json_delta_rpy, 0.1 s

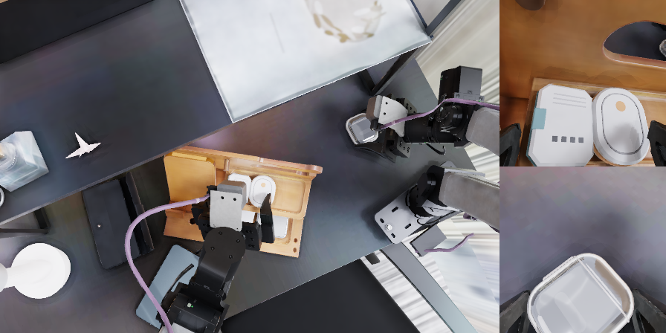R 184 -313 27, 55 48 -68, 66 -75 0, 69. L 209 -21 99, 48 -66 -57, -67 -70 24, 89. Camera 151 5 787, 14 -10 -99, -58 -81 0

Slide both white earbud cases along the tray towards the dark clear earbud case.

{"right": {"position": {"x": -1.6, "y": -2.2, "z": -0.9}, "rotation": {"roll": 0.2, "pitch": 0.4, "yaw": -0.4}, "grip": 0.47}, "left": {"position": {"x": -2.1, "y": -4.5, "z": -1.2}}}
